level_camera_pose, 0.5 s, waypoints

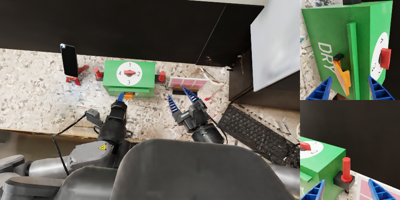R 105 726 218, -46 19 87, 88 0 47, 59. L -106 765 206, 10 55 83, 7 -84 54, 49. Camera 914, 0 97 26, 100 0 0
R526682305454519587588500547059 L474691302510555583507416554049

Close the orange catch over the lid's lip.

R526682305454519587588500547060 L476690301511556582508417556050
